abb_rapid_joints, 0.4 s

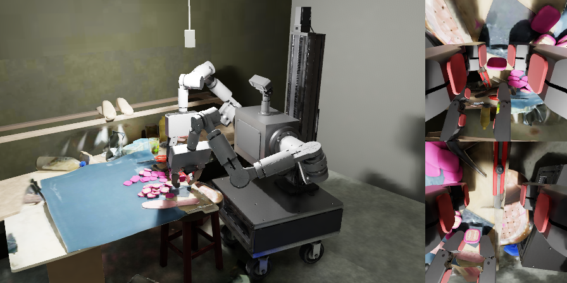R joints 42 94 143 61 144 -82 -50, 458 -166 64, 3 1 -100, -99 -13 -4, 106. L joints -158 -106 125 -81 -60 108 -162, 500 -29 43, -3 -55 -84, 100 -6 0, 47. Torso joints 44. Base. Camera 1003 1545 855, -36 -87 -34, -92 39 0
T_ROB_R: MoveAbsJ [42.1,94.4,143.5,60.7,144.2,-82.5,-50.2], vmax, fine, tool0;
T_ROB_R: g_MoveTo 106.0;
T_ROB_L: MoveAbsJ [-157.8,-105.7,125.1,-80.6,-59.7,108.1,-161.9], vmax, fine, tool0;
T_ROB_L: g_MoveTo 47.2;
Set_torso [44.2];
Set_base [0.0,0.0,0.0];

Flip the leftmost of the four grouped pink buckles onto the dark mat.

T_ROB_L: MoveAbsJ [-157.1,-105.6,125.3,-81.1,-59.4,107.9,-161.9], vmax, fine, tool0;
T_ROB_L: g_MoveTo 46.5;
